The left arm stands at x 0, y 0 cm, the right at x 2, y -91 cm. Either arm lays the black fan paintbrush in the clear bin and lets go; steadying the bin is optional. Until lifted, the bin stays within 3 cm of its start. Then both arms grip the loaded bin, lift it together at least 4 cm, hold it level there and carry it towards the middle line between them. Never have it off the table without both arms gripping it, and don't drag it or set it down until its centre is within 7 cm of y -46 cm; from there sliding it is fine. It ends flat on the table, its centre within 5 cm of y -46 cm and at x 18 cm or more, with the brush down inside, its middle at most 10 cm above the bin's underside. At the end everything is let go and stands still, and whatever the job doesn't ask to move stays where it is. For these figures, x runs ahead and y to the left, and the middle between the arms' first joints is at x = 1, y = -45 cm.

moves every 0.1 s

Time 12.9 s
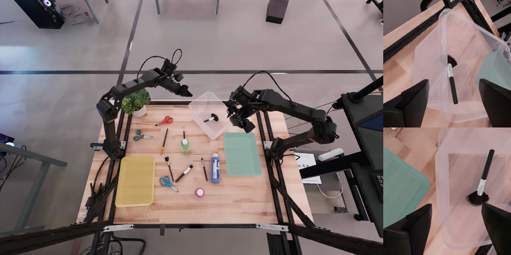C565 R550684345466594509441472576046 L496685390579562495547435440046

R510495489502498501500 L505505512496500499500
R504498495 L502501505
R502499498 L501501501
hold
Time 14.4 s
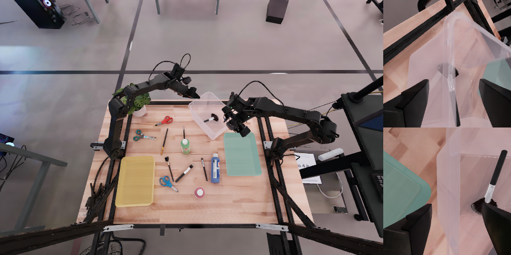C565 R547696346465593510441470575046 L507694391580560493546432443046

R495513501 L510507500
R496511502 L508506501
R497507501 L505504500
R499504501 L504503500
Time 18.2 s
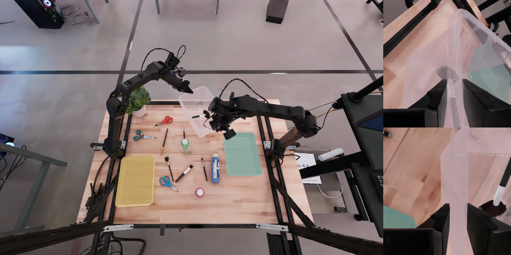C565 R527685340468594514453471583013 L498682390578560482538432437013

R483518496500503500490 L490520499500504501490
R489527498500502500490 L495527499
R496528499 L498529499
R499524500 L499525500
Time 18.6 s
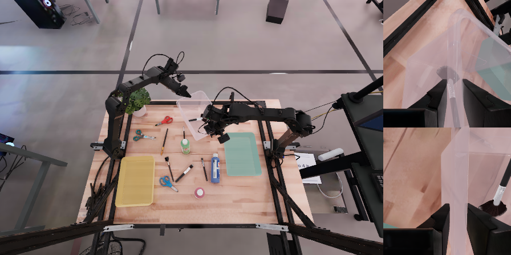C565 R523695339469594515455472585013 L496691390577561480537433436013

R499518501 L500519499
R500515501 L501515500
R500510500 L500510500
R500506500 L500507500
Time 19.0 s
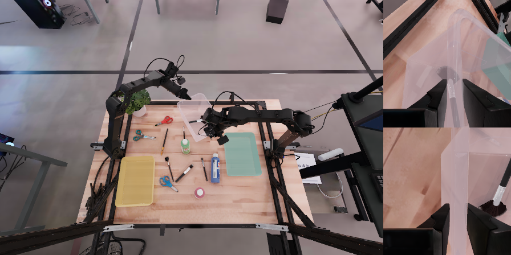C565 R523700339469594515455471584013 L496696390577561480536433436013

R500503500 L500503499
R500502501
hold
L500502499
L500502499
hold
R501502500 L500502499
hold
R501502500 L500502499
R501502500500500500524 L500502499500500500523
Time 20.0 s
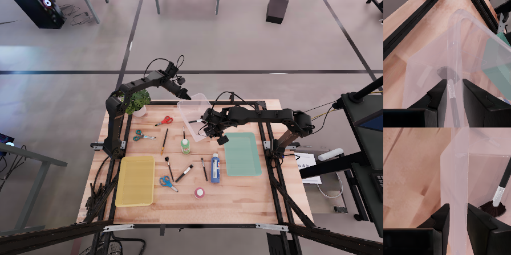C565 R523700339468593515455471584014 L496697390577560480536433436015

R501502500500500500524 L500502499500500500523
R501502501500500500519 L500502498499500500519
hold
L499500502
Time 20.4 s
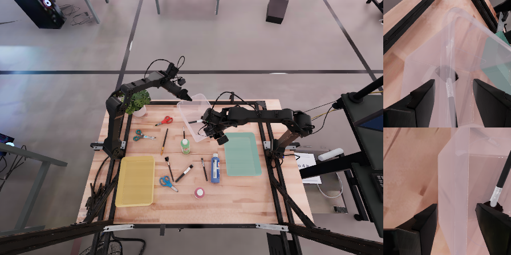C565 R523701339468593516455470584035 L496697389577560480536432436035

hold
hold
R501495499 L497497501
R503491499 L494495501
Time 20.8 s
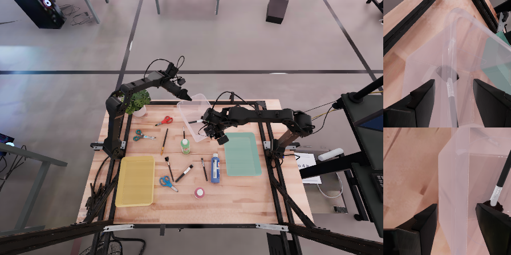C565 R523700339468593516455470584035 L496697390577560480536432437035

R505481497 L486488503
R508473495 L481482505501501501500
R509469495 L479477505
R508469495 L481477504
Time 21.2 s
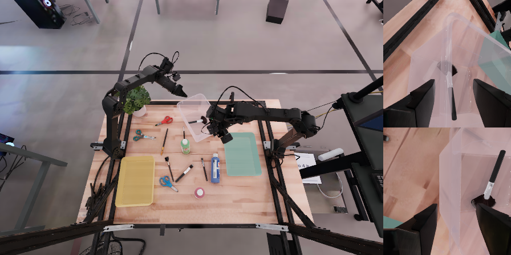C565 R526689337468593516455470584035 L488690392577561480537433436035

R506477497 L487482502
R503485499 L491488502
R501495499 L497494500
R500498500 L499497501
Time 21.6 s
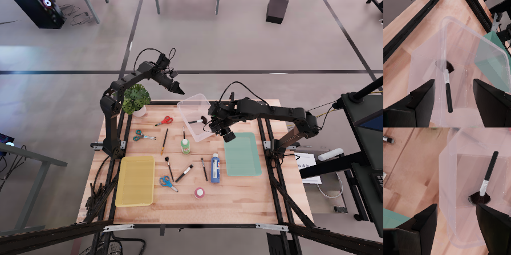C565 R527684337468593516455470584035 L485685392577561479536432436035

hold
hold
hold
hold
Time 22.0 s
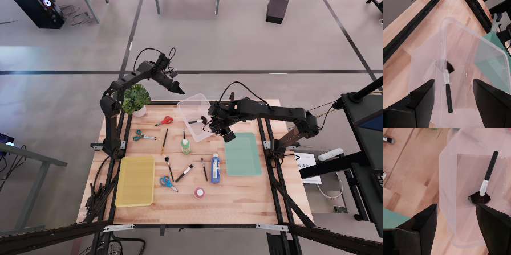C565 R527684337468593516455470584035 L485685392577561480536432436035

hold
hold
hold
hold
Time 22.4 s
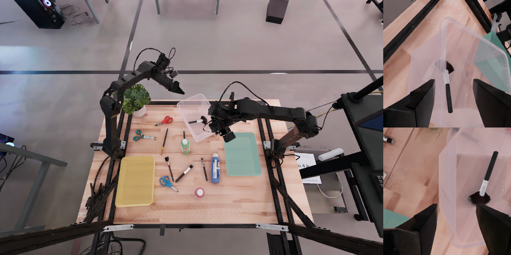C565 R527684337468593516455470584035 L486685392577561479536432436035

hold
hold
hold
hold
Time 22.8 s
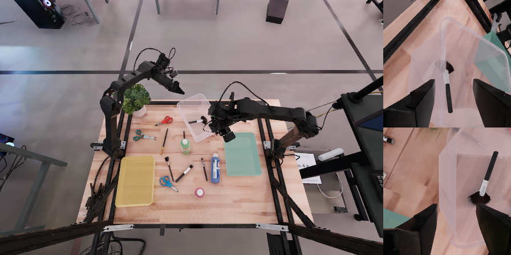C565 R527684337468593516455470584035 L486685392577561479536432436035

done
